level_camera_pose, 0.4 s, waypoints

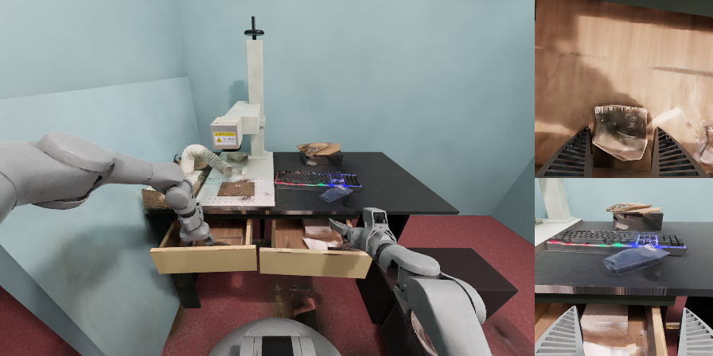R 297 501 544, 0 41 91, 100 0 0, 119. L -273 677 559, 2 99 12, 99 -4 11, 76. Base. Camera 510, 0 50 87, 100 0 0
R574625386500541591600500500119 L432669390502599512599496511076 B500500500

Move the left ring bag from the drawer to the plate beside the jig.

L432671390502599513599496511078
